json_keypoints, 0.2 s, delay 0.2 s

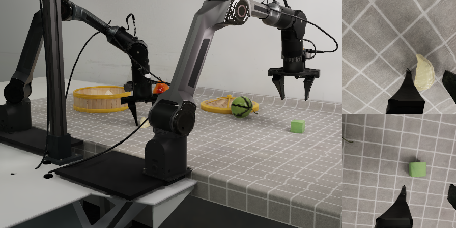R 466 -391 116, 25 0 -97, 14 -99 3, 62. L 270 17 19, 9 -2 -100, 72 -69 7, 49. Camera -721 -872 336, 76 61 -22, 62 -78 0
{"right": {"points": [435.7, -391.2, 232.2, 460.0, -350.3, 114.7, 471.5, -431.4, 117.4]}, "left": {"points": [259.1, 19.2, 138.2, 294.5, -6.5, 21.3, 244.5, 40.9, 16.1]}}

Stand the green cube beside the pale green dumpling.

{"right": {"points": [443.3, -392.8, 211.6, 466.7, -351.0, 94.2, 478.3, -432.1, 96.3]}, "left": {"points": [255.5, 45.2, 191.7, 290.8, 16.1, 75.4, 244.2, 67.0, 69.2]}}
